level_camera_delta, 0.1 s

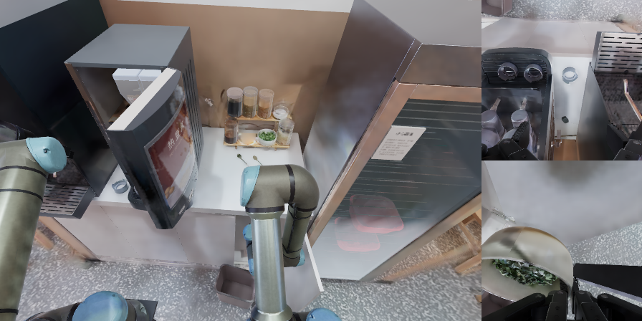R 168 1189 385, 31 94 -16, 37 -28 -89, 6. L -557 525 500, 2 86 51, -100 0 4, 88. Camera 969, 2 73 69, 100 -3 0

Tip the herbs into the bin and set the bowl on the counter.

R491573499502498485495
